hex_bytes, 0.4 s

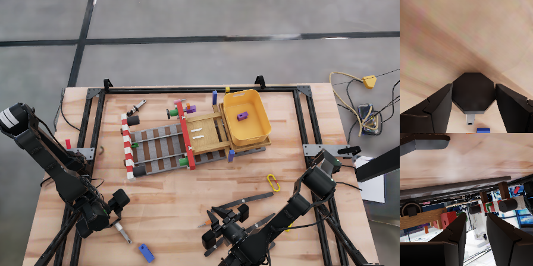R 26 933 148, -62 39 68, -78 -22 -58, 17. L -317 988 120, 24 94 -26, 75 0 67, 38. Camera 1017, -1 90 43, 100 1 0

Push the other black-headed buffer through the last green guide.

800800800800800800C867F58007E3800800800FFF
